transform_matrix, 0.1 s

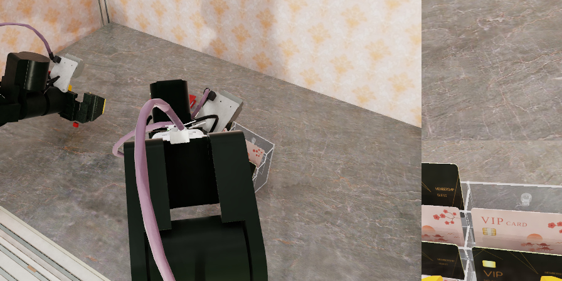R 359 -103 129, 82 3 -57, -3 -99 -10, 49. L 377 283 71, 89 9 -45, 8 -100 -4, 93. Camera -122 -392 652, 62 40 -68, 54 -84 0
right matrix: 0.569 -0.035 0.821 0.359 -0.098 -0.995 0.026 -0.103 0.816 -0.095 -0.570 0.129; gripper: 0.049
left matrix: 0.452 0.076 0.889 0.377 -0.002 -0.996 0.086 0.283 0.892 -0.040 -0.451 0.071; gripper: 0.093

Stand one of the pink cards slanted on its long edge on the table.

right matrix: 0.576 -0.097 0.812 0.373 -0.106 -0.993 -0.044 -0.111 0.811 -0.061 -0.582 0.119; gripper: 0.048
